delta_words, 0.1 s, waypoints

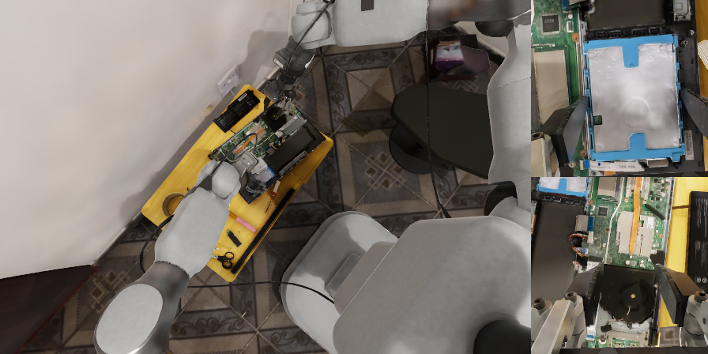R 20 845 367, -30 90 -32, -75 -1 67, 46. L -28 946 181, 26 94 21, 65 -1 -76, 76. Camera 965, 0 98 18, 100 0 0

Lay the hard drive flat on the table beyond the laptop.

R right 68 up 14 near 51 tipnear 12 ccw 3 tipleft 10 close 12 L left 19 up 36 away 8 tipaway 0 close 14
